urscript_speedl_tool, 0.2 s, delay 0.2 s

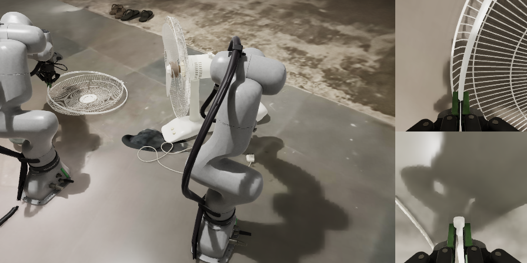R 148 990 966, -34 94 -9, 38 5 -92, 12. L -907 886 1366, -25 97 -3, 96 25 12, 6. Camera 1008, 0 68 73, 100 0 0

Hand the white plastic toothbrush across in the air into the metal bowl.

speedl(in_tool([0.000, 0.000, 0.000, 0.00, 0.00, 0.00]), a=5) # right
rq_move(254) # right
speedl(in_tool([0.000, 0.000, 0.000, 0.00, 0.00, 0.00]), a=5) # left
rq_move(143) # left
